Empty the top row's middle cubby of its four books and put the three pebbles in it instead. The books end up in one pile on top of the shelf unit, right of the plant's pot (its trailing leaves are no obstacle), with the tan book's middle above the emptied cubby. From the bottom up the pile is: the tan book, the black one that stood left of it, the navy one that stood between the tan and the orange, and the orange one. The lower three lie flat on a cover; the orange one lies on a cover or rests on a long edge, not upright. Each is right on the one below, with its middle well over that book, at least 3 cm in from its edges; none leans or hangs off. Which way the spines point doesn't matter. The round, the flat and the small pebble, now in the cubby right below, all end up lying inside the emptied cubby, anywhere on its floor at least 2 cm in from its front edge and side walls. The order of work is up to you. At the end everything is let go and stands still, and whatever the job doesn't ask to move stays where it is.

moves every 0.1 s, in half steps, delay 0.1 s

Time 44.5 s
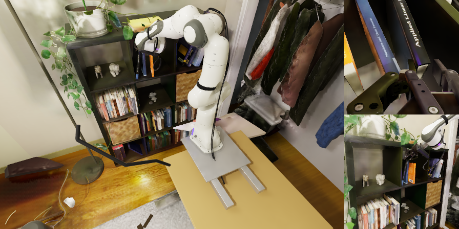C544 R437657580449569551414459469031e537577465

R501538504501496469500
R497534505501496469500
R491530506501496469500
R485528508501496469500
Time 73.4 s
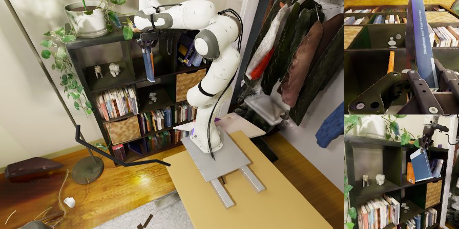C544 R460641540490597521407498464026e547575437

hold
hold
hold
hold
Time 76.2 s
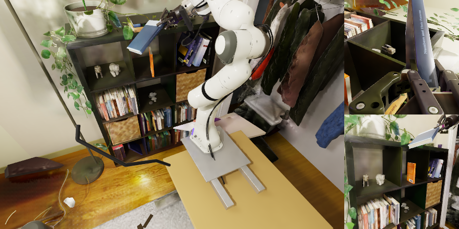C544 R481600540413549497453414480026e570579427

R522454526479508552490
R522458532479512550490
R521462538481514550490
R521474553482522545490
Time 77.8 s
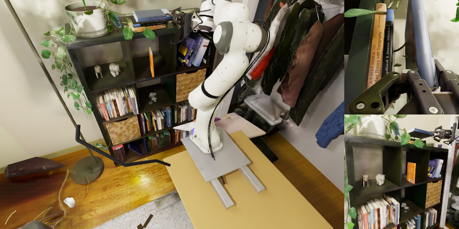C544 R490598579407498536502400499026e568576441

R462532550499500496490
R469536536
R475538524
R477532516500498498490
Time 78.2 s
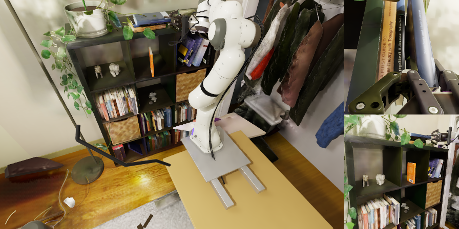C544 R488604584407499537500400499026e565575446

R480532511
R481530507
R481530507
R481528507495496497540
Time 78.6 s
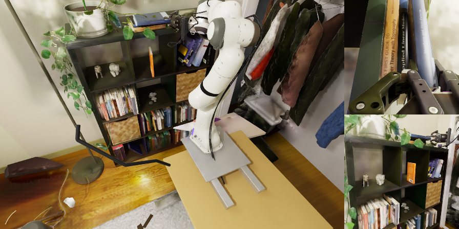C544 R488605585407499538500400497026e564575447

R481528507495496497540
R481528507495496497540
R481526507495496497533
R481524507496496499521
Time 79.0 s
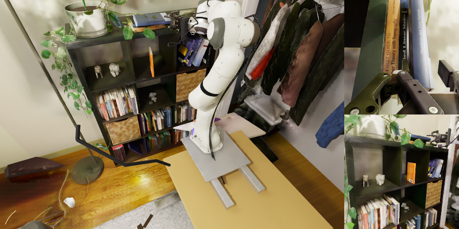C544 R488605585407499538500400498058e564575447

R481524505496496499510
R481524505495496497500
R481526505495494497500
R481526505497494497500
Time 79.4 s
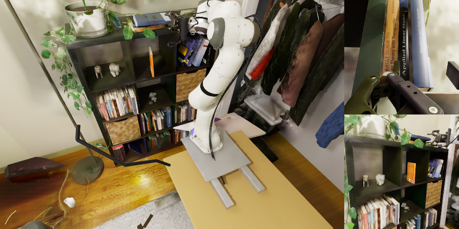C544 R488605585408499538501400498068e564575447

R481526505497494497500
R479526505495496497500
R479526505495496497500
R479526505495496497500
R491526479495496497500
R504528454495496497500
R503526427495496497500
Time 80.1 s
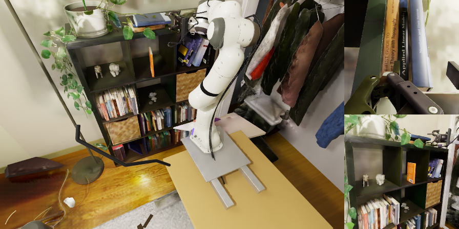C544 R488605585407498538501400498068e565575445

R504522404495496497500
R475512403497496495500
R446504408496498493500
R429502424496498493500
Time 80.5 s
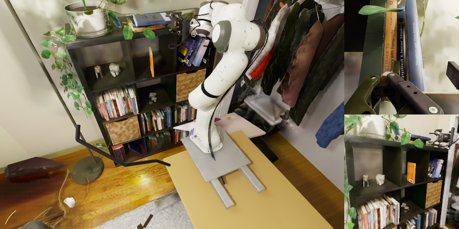C544 R488604575407497538503400497068e569576439

R408486439494500493500
R394472451493502497500
R401478482491502498500
R416488509491500498500
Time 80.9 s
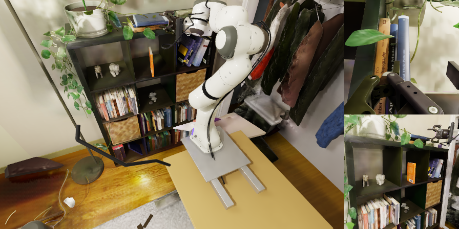C544 R475598568408497539502400496068e570577434

R439500539491500496500
R451512563489500496500
R453524573489500496500
R451528573488500494500
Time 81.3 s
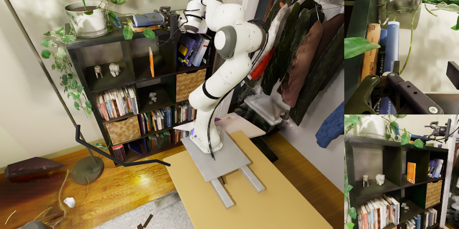C544 R471595571408496539502400495068e568576437

R453530564489498496500
R460528548491498496500
R464526541491498496500
R467526536491496498500
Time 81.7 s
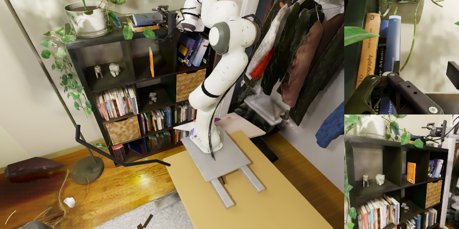C544 R468595577408497540501400496068e564575442

R467526536491496498500
R468526538491496498500
R466528539491498498500
R466528541491498498500
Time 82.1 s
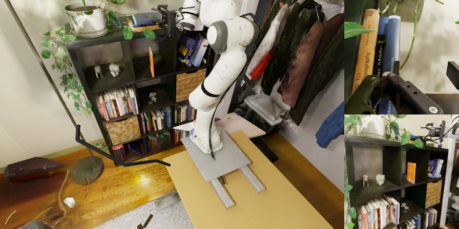C544 R467595579408497540502400496068e562575444

R467530534491496498500
R470530530491496496500
R473530523491496496500
R474530520491496496500
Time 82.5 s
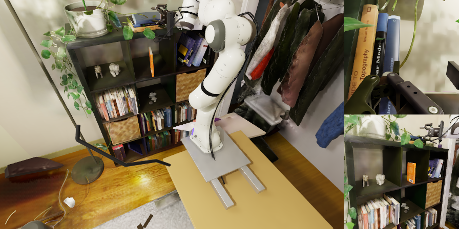C544 R466595581408497540502400496068e561574446

R475530518491496496500
R475530518491496496500
R475530518491496496500
R475530518491496496500
R477530516491496496500
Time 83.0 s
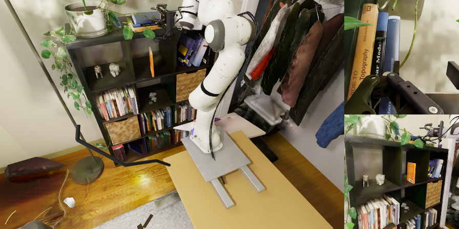C544 R465595582408497540502400497068e560574447

R480526513493498497500
R487518507
R492508502
R498502499
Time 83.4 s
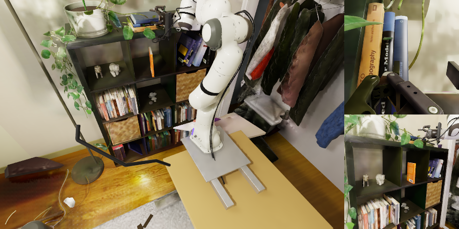C544 R463598584408499539501400499068e558574450

hold
hold
hold
hold
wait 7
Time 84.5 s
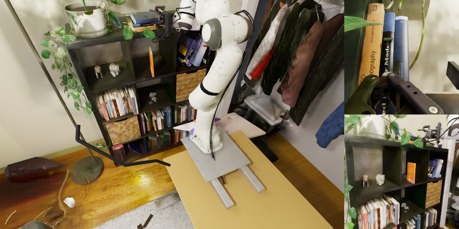C544 R463598584408499539501400500068e558574450

hold
hold
hold
R514502470503496485500
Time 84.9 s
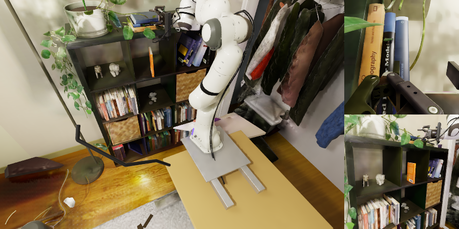C544 R463599584408499539501400500068e558574449

R523502441506494474500
R529498432508494471500
R534508424511494467472
R535530420513490460472
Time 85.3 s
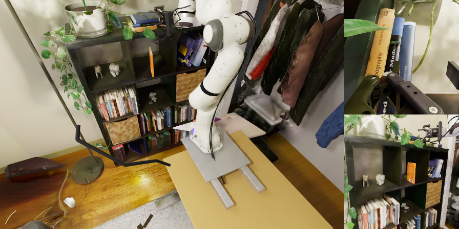C544 R464600580408510537488401498068e560574447

R529560430514490454473
R522580444513488452488
R516592455513488450500
R512598462512488448500
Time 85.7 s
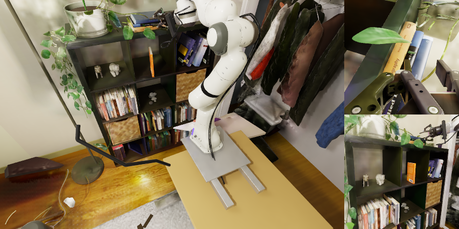C544 R467608572411533533462408488041e561575440

R510600465512488448500
R511598467512488448500
R509600469510488448500
R512602473510488448500
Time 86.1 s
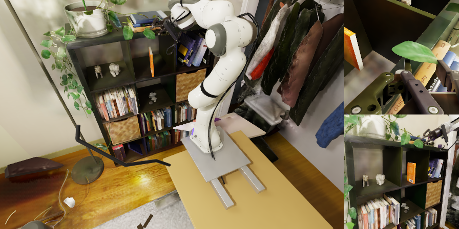C544 R467621569421554531439423479041e559575439

R511604475512490448500
R511606479512490448500
R508606484512490446500
R507606488512490446500
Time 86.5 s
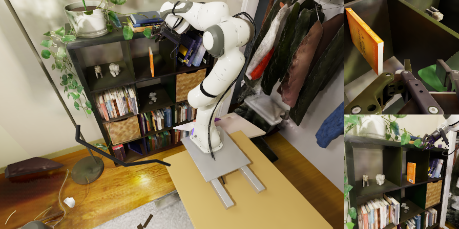C544 R467634566437571532423444471041e556574439

R506602499514494447500
R504600507516496447500
R497596521521500450500
R493592530522504452500
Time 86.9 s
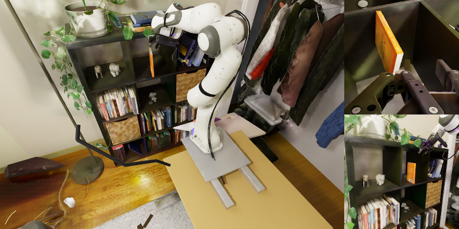C544 R466646567457582539411470465041e550574441

R496570526515504466500
R498562527514504472500
R503550532513506476500
R506544534513506478500
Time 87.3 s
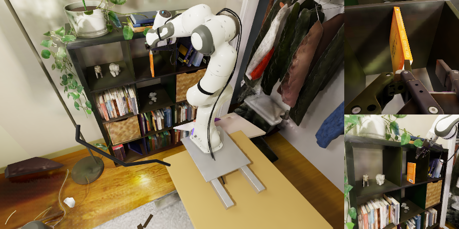C544 R463654570470583547407487465041e545574445

R503540530512506481500
R503532522507504486500
R505528521504504491500
R507524521505504495500
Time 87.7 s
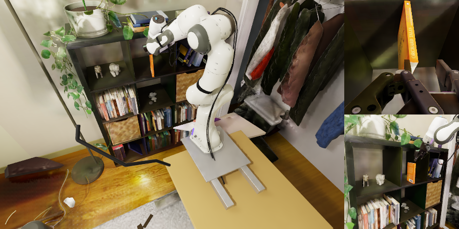C544 R462659573479581554406497467041e541574448

R509522522505504497500
R509524521506504499500
R509526521504506499500
R508528519503506497500
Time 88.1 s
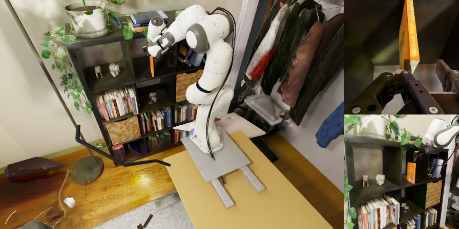C544 R461660576479579558405498469041e540575451

R511524514
R511520510
R512514507
R514512505
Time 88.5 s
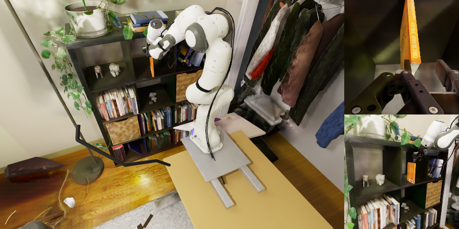C544 R461661577480578559405498470041e539575452

R514512505
R515512505
R515512505
R515512505
R515512505
R515512505
R513512503
R511512502
R506510499
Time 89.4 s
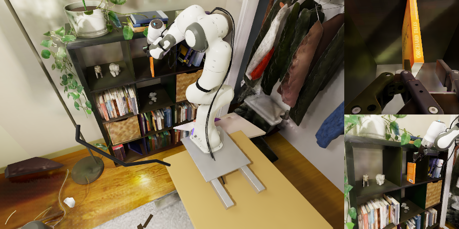C544 R462662578481578559404499470041e539575453

R503506497
R503504497
R503502497
R503502497
R503502497
R503502497
R503502497
R503502497
R503502497
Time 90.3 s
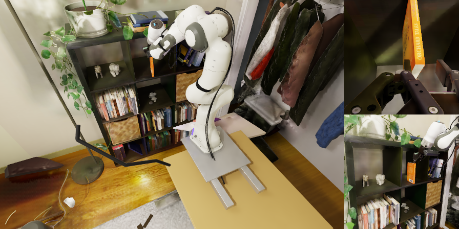C544 R462663578481578559404499470041e539575453

hold
hold
hold
hold
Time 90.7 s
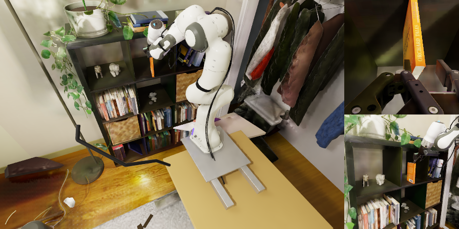C544 R462663578482579559404500470041e539575454

R498514511
R493530522
R488540529
R482548535
R476546538497498507500
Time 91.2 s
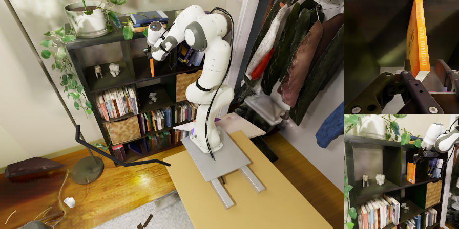C544 R463667580485578560404503472041e539575458

R474542539497496507500
R475534533498496509500
R475528526497496507500
R477516516499496506500
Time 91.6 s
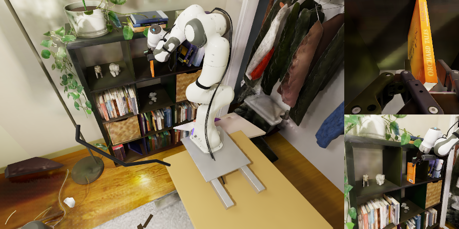C544 R462672585484579559404502471041e540577466

R481508508499498506500
R484502504499498506460
R486500501499498504460
R488502501499498504461
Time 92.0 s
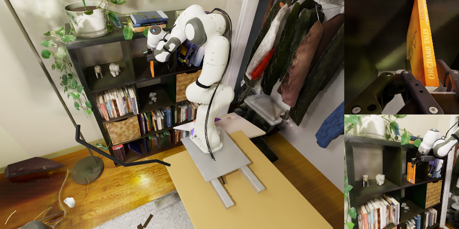C544 R461673586483579559404502471025e540577469

R487502499499498504476
R487504499499498504483
R487502499499498504483
R487502499499498504483
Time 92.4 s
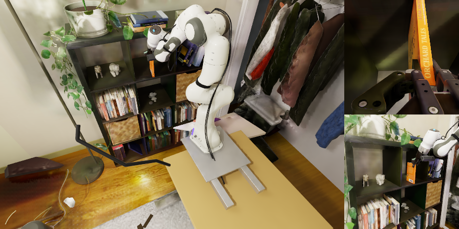C544 R461673586483579559404501471018e540577469

R489502498
R487502499
R487502499
R487502499
R494492483495498503490
R498482466490498502490
R506470445487496499490
R516458428486496495490
R529440407486498491490
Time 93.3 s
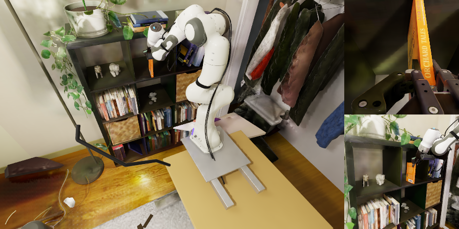C544 R460672583481583553404497471018e540576464

R541422394485498489490
R548406388487496489490
R552394391489496490490
R554390391490492492490
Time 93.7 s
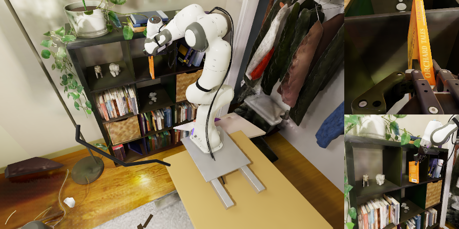C544 R463665571485588544404498471018e539575452

R554390389490488494490
R552392389489484496490
R550392390489482498490
R536420418494484501490
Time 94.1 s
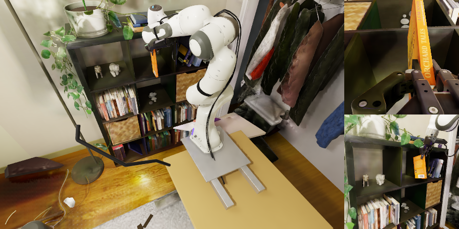C544 R470651557489592537405502468018e543575435

R521446448497488505490
R508472471499490506490
R500490484499492506490
R499496488499492506490
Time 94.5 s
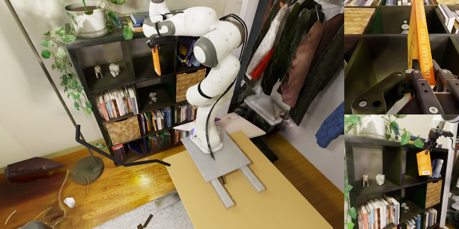C544 R473644550490593536406503465018e546577427

R497494488500492508490
R498490490500492508490
R496488491500492508490
R496486491500492508490
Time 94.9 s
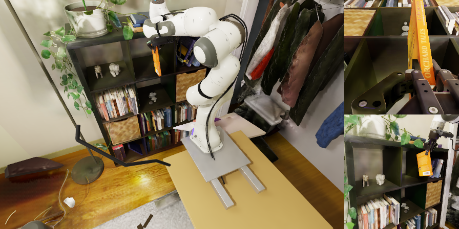C544 R474644549490593535406503465018e547577427

R496486491500492508490
R496486491500492508490
R496486491500492508490
R496486491500492508490
R498486492501492506490
R499488494503496505490
R501492494
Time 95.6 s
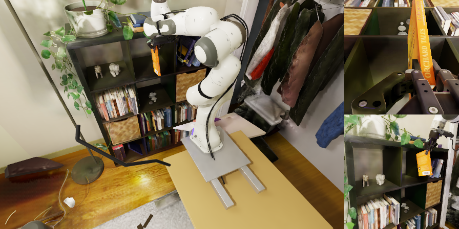C544 R473643549486593534407500463018e547577427

R501496494
R501500496
hold
hold
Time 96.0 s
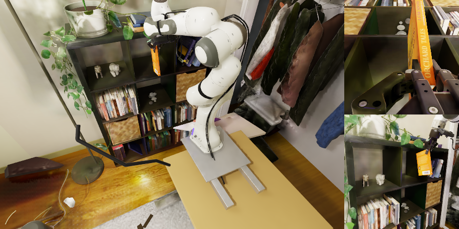C544 R473643548486593534407500463018e548577426

hold
hold
hold
hold
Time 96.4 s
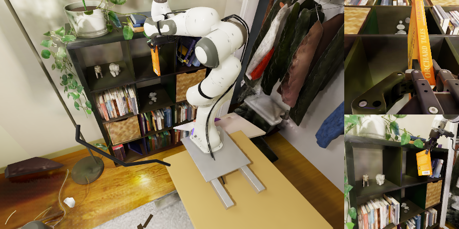C544 R473643548485593535407499462018e548577426

hold
hold
hold
hold
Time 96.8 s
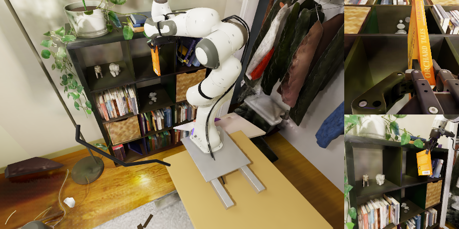C544 R473643548485592536407500462018e548577425

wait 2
R512476483493498514490
R527452465486498530490
R537426456481500541490
R546410452480500546490
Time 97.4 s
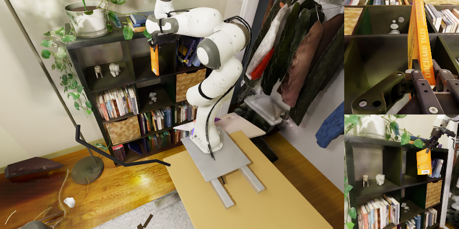C544 R475638546474591531408486462018e552578422

R537402458478500548490
R525400467478500548490
R514400480477498549490
R504398493477498549490
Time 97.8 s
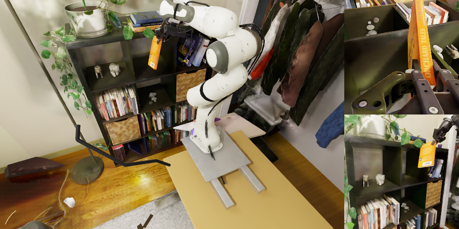C544 R480625542453585524414462465018e560580418

R500398502475498549490
R500398508475498549490
R501408512475498549490
R502414518475498549490
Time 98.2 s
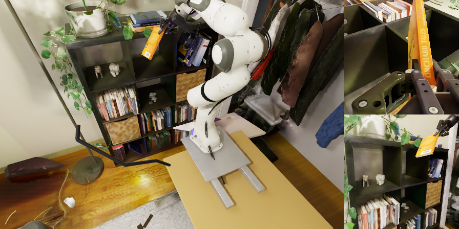C544 R483608541429569515431434470018e566581419

R502426524477500549490
R503434528476500547490
R501440533474500547490
R502442534474498547490
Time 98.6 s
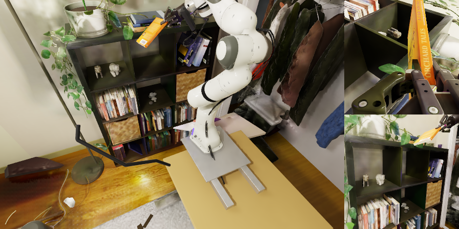C544 R485598543414551511448418477018e570581421

R501446539475498549490
R500448543477500549490
R498456552477502549490
R495462557478506546490
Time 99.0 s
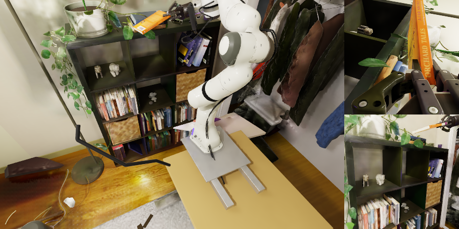C544 R489588549403523510476404488018e573580425

R490482572478510544490
R486496588479514542490
R481506576484512528490
R475518584489512515490
